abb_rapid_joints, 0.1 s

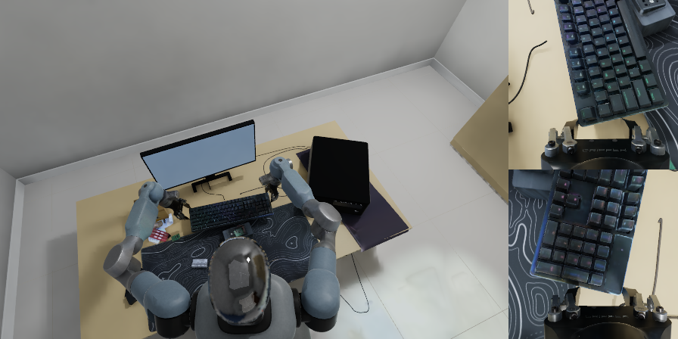R joints 6 75 -39 42 -19 1 -74, 622 -109 75, 0 15 -99, 91 40 6, 60. L joints 11 -45 19 -57 6 -3 76, 538 323 75, 4 -38 -92, -100 3 -5, 61. Camera -114 -42 1486, 55 1 -84, -3 -100 -2
T_ROB_R: MoveAbsJ [5.6,74.7,-39.2,42.3,-19.1,1.3,-74.5], vmax, fine, tool0;
T_ROB_R: g_MoveTo 60.3;
T_ROB_L: MoveAbsJ [10.9,-44.9,19.0,-57.1,6.3,-3.0,76.0], vmax, fine, tool0;
T_ROB_L: g_MoveTo 60.8;

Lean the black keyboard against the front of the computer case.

T_ROB_R: MoveAbsJ [4.7,66.9,-37.4,55.8,-17.5,-4.5,-77.2], vmax, fine, tool0;
T_ROB_R: g_MoveTo 55.1;
T_ROB_L: MoveAbsJ [9.8,-44.4,18.5,-63.2,5.1,-0.2,78.3], vmax, fine, tool0;
T_ROB_L: g_MoveTo 56.0;
